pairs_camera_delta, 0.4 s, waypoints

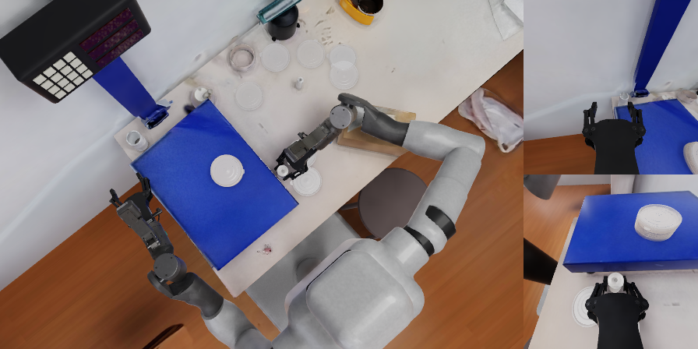R 61 -7 1498, -63 59 51, -64 -76 9, 33. L -352 27 1325, -52 -76 39, 84 -54 6, 72. Camera 1544, 0 -12 -99

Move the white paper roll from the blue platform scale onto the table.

R: position x=-2 y=+0 z=+0 rotation rx=+0.0 ry=-0.3 rz=+0.4 grip=+22 | L: grip=-17
